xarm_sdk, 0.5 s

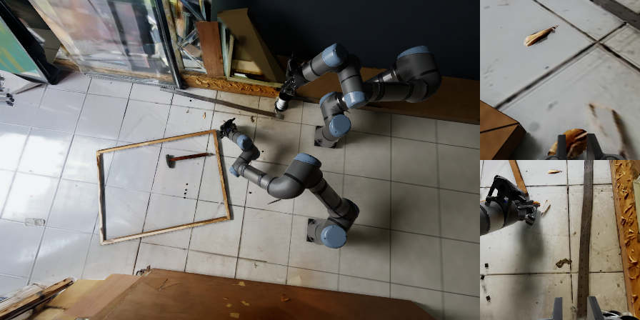R 372 -370 420, 45 -1 -89, -2 -100 0, 22. L 690 -270 17, 55 -47 -69, -65 -76 0, 19. Camera 505 205 1368, 3 -20 -98, -99 -14 0
right.set_servo_cartesian([371.8, -369.8, 420.1, 179.8, -26.5, -1.0])
right.set_gripper_position(215)
left.set_servo_cartesian([690.3, -270.0, 17.0, 179.9, -46.1, -40.6])
left.set_gripper_position(185)

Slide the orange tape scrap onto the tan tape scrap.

right.set_servo_cartesian([371.9, -369.8, 420.1, 179.8, -26.5, -1.0])
left.set_servo_cartesian([719.5, -290.9, 15.0, 179.9, -46.2, -29.9])
left.set_gripper_position(187)
